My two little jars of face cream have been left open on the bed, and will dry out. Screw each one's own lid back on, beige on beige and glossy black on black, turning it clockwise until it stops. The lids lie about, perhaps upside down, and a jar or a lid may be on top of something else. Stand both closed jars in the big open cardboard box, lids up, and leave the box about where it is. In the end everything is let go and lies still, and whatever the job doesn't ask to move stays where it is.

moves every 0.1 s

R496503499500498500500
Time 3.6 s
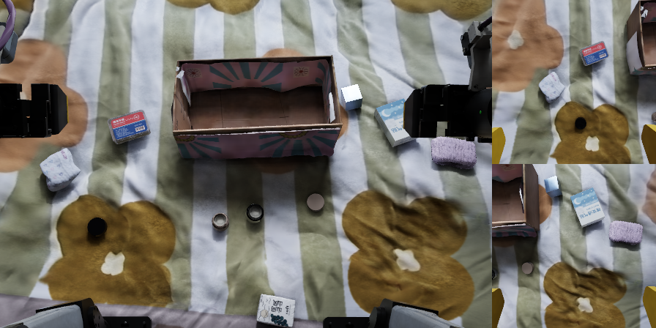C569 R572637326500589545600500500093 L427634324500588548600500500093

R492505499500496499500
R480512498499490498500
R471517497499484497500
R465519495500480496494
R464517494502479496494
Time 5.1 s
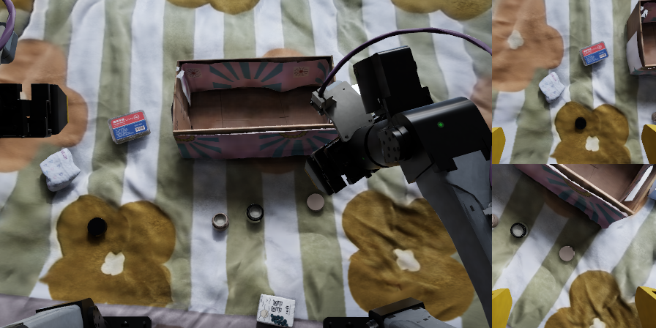C569 R536659320482593531579496561082 L427634324500588548600500500093

R473515499503483496493
R472520500503482495493
R472521499502483495500
R470523500501483495500
R470523501502483495500
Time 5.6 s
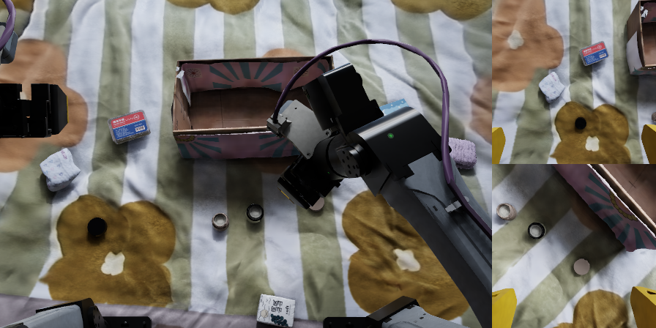C569 R524666317478594527564492577075 L427634324500588548600500500093

R471522501502484495500
R469524500501483495494
R468524501502483495494
R468525500502483495500
R467526499502483495500
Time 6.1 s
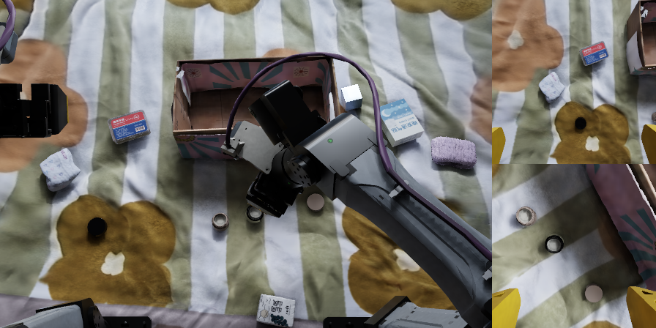C569 R511674316477595522544490589070 L427634324500588548600500500093

R466526499502483495500
R465526499502483495500
R465527499502483495494
R464526500503483496494
R462524501504483496500
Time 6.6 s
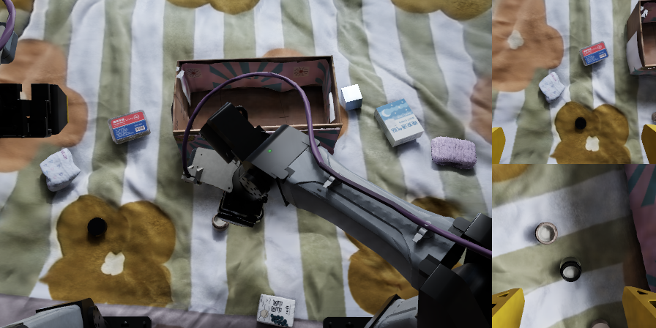C569 R499685313478596516525490596064 L427634324500588548600500500093

R472513503504488498500
R474513504503490498500
R477513506503491498500
R477516505502491497500
R482515503501493497500
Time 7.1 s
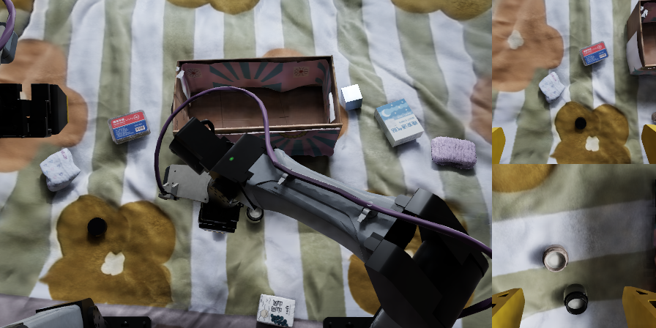C569 R489694311480597512510490599064 L427634324500588548600500500093

R489512503501495496500
R492510504501496497500
R494510503501497497500
R495510502500497496500
R496509502500498496500
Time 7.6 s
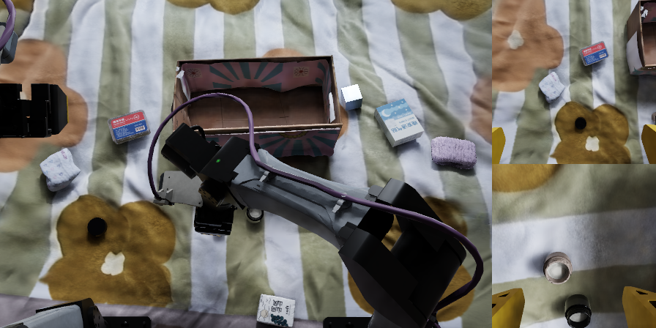C569 R487699311483598510507491599064 L427634324500588548600500500093

R496507502500498497500
R498507501500498497500
R498507501500498497500
R498508501500498497500
R498506501500498497500
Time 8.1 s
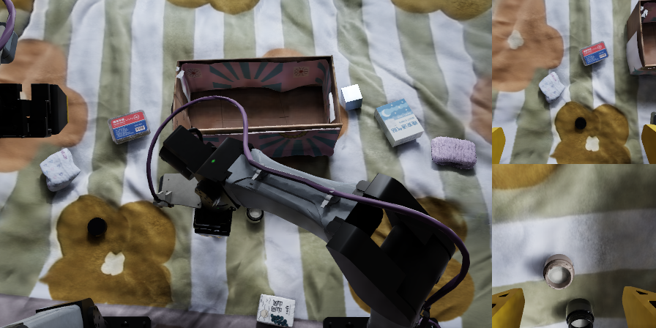C569 R487702311486599508506493600064 L427634324500588548600500500093

R498503502
R498501502
R498500502
R498500502
R498500502
R498500502
hold
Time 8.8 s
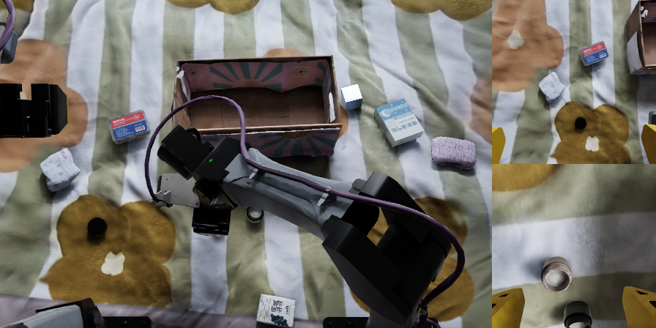C569 R486702311486599509505492600064 L427634324500588548600500500093

hold
R502501499
R502501499
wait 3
R502502498
R502505497498500499500
R505511496497500497500
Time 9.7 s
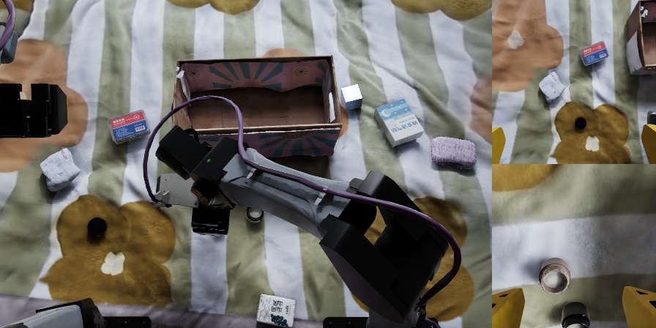C569 R486703312487599509504491600064 L427634324500588548600500500093

R507517494495501496500
R509522492494501495500
R510522491493501495500
R509518492494501496500
R510516492494501496500
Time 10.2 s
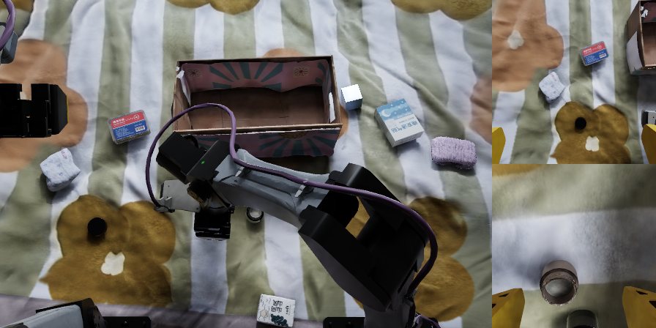C569 R488709310493600505504496600064 L427634324500588548600500500093

R510515492495501497500
R510515492495501497500
R509513492495501497500
R509513492495501497500
R510514492495501497500
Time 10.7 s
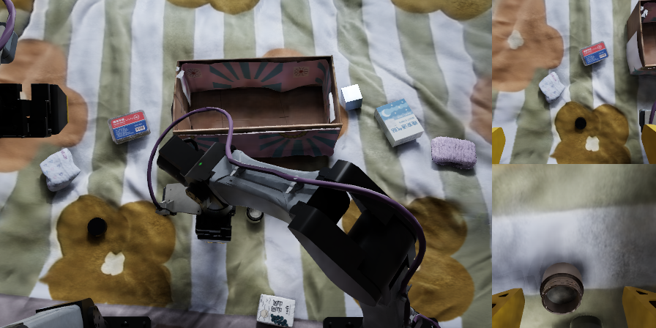C569 R489713310496600502504498600064 L427634324500588548600500500093

R510513492495501497500
R509512492495501497500
R509512492495501497500
R508509493496501498500
R508507494496501499500
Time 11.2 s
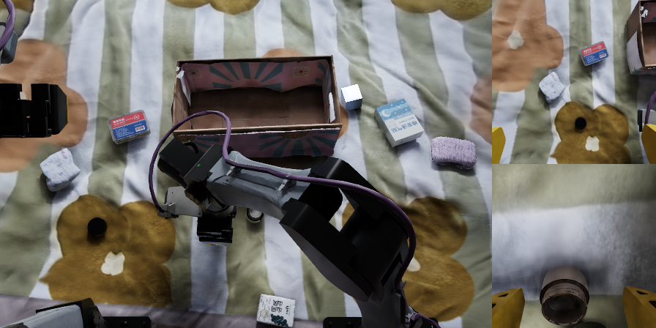C569 R490715309498600501504500600064 L427634324500588548600500500093

R507505494497501499500
R507505494497501499500
R507505494497501499500
R507505494497501499500
R507505494497501499500
R507505494497501499500
R507505494496501499500
R507505494497501499500
R507505494497501499500
R506505493497501499500
R507505494497501499500
R507505494497501499500
R507505494497501499500
R506505493497501499500
R506505493497501499500
R505504494497501500500
R504503496
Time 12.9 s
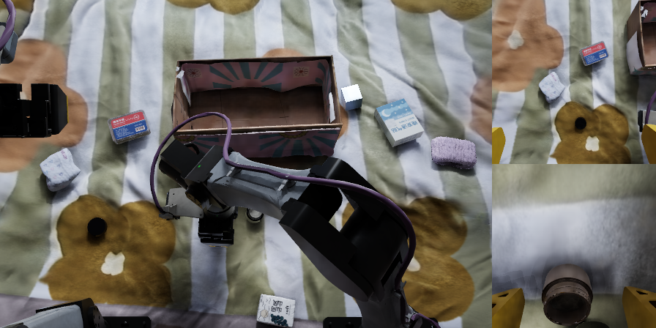C569 R490716308499600500504500600064 L427634324500588548600500500093

R503503496
R502502495
R502502495
R502502495
R502502495
R502502496
R502502496
R501501497
R501500498
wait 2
R500500499499500500494
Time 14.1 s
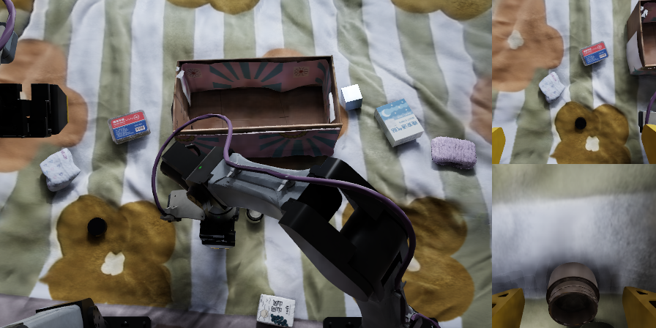C569 R491716308499600499504501600063 L427634324500588548600500500093

R500500499499500500494
R500500499499500500488
R500500499499500500488
R500500499499500500488
R500500499499500500488
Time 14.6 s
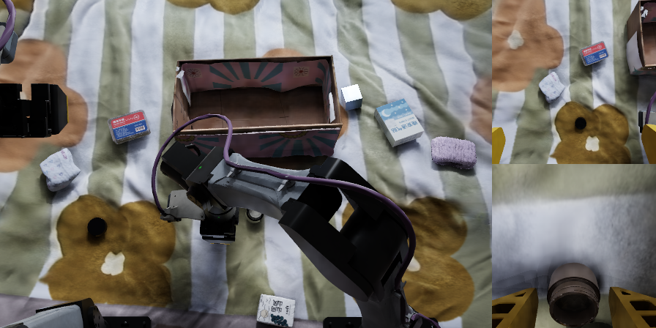C569 R491716307499600498504502600042 L427634324500588548600500500093

R501500499499500500488
R501500500499500500488
R501500500500500500488
R501500500500500500488
R501500500500500500488
